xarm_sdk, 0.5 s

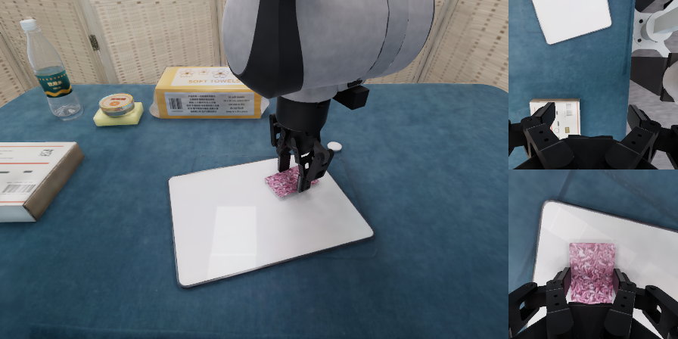R 468 -56 26, 0 0 -100, -85 -53 0, 49. L 326 257 302, -4 -2 -100, -100 -3 4, 85. Camera 104 -6 342, 76 4 -65, 5 -100 0
right.set_servo_cartesian([467.9, -56.0, 25.7, -179.8, 0.1, -57.8])
right.set_gripper_position(492)
left.set_servo_cartesian([325.5, 256.7, 301.7, 177.7, -1.1, -88.0])
left.set_gripper_position(849)

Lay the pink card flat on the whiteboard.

right.set_servo_cartesian([469.1, -56.0, 23.7, -179.7, 0.0, -57.7])
right.set_gripper_position(300)
